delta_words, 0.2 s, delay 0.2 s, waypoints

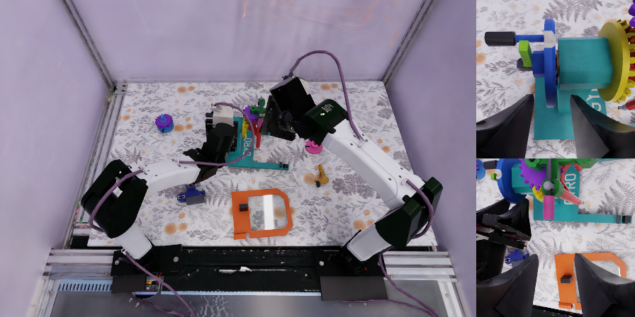R 79 688 506, -24 72 65, 93 35 -5, 40. L -56 812 582, 9 37 93, 99 1 -10, 38. Camera 965, -1 86 51, 100 1 0

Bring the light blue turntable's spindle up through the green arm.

R right 5 up 9 near 3 tipaway 1 cw 1 tipright 1 open 1 L left 2 up 13 near 17 tipaway 0 open 1
